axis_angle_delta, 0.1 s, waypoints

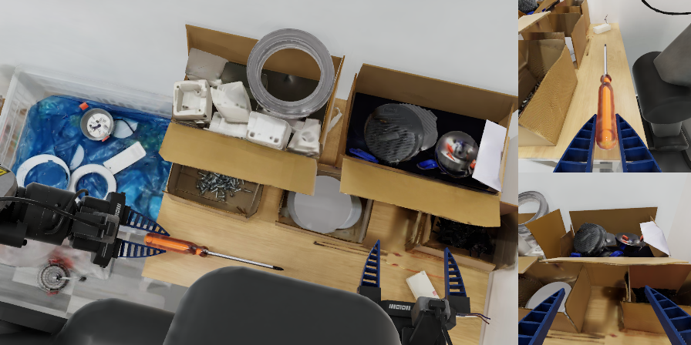R 243 -217 145, 96 13 -26, 12 -99 -5, 102. L 177 181 60, 1 -92 -40, -100 -1 1, 23. Camera 120 -5 1146, 19 4 -98, 23 -97 0

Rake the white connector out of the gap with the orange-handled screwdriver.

left position: 1.1 -1.1 5.4; rotation: 0.82 -0.08 0.57 5.4; gripper: 0.0
